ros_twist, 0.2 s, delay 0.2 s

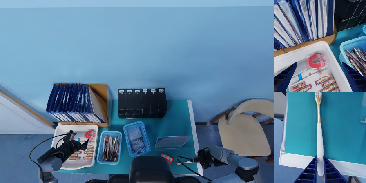R 211 -408 23, -6 30 -95, 99 17 -1, 14. L 337 412 204, 73 -33 -59, -38 -92 4, 103. Camera 57 15 1343, 49 1 -87, 1 -100 -1

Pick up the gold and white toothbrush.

right_twist: {linear: {x: -0.045, y: 0.132, z: 0.154}, angular: {x: 0.42, y: 0.34, z: -0.43}}
right_gripper: {position: 0.000}
left_twist: {linear: {x: -0.049, y: -0.134, z: 0.016}, angular: {x: -0.69, y: 0.26, z: 0.01}}
left_gripper: {position: 0.089}
